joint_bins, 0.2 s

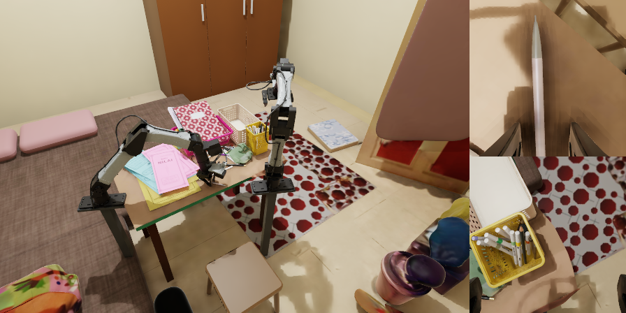R joints -14 77 98 -84 -7 -11, 273 -449 300, 47 1 -88, -1 -100 -1, 98. L joints -81 136 111 -53 8 34, 55 -104 14, -10 -22 -97, -90 43 -1, 35. Camera -866 -114 951, 76 -9 -65, -12 -99 0

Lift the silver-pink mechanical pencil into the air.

128 128 128 128 128 128 255 128 129 130 126 128 129 80
